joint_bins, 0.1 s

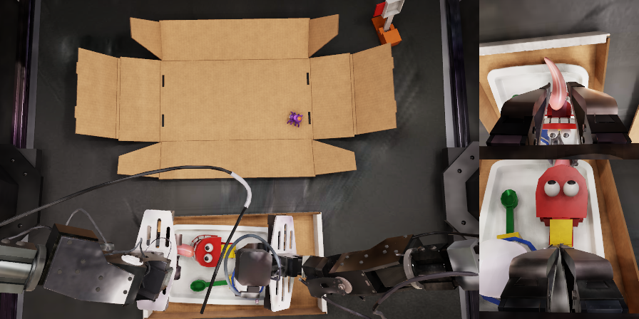R joints 20 21 33 -107 16 124, -102 5 26, 4 71 -71, 100 -5 1, 0. L joints -18 11 29 5 45 161, -93 121 38, 3 -9 -100, 100 -6 4, 18. Camera -10 5 717, 12 0 -99, 0 -100 0

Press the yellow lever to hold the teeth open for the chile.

128 128 128 128 128 128 0 128 128 128 128 128 128 0
